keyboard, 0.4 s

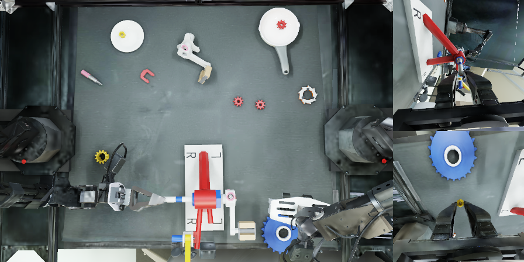R 241 755 -143, 0 100 0, -99 0 11, 17. L -95 688 -131, 100 0 2, -1 -96 27, 14. Camera 832, -1 100 6, 100 1 0

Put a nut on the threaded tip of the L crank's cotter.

R> a49 r49 w6 q26 x17 L> x5
